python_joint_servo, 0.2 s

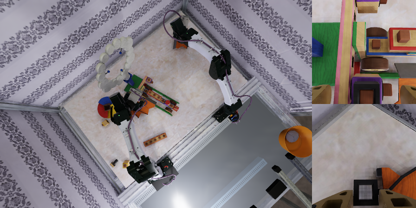R joints -3 147 130 -36 30 37, 617 -415 61, 48 -53 -70, -75 -66 -2, 23. L joints -12 114 92 -42 32 50, 437 106 122, 23 -60 -77, -94 -33 -2, 65. Camera 259 98 950, 9 -6 -99, -65 -76 -1
right.servo_j([-0.056, 2.570, 2.265, -0.636, 0.531, 0.647])
right.gripper.move(0.023)
left.servo_j([-0.209, 1.995, 1.603, -0.728, 0.560, 0.866])
left.gripper.move(0.065)

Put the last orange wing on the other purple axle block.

right.gripper.move(0.000)
left.servo_j([-0.204, 1.992, 1.609, -0.721, 0.588, 0.866])
left.gripper.move(0.066)
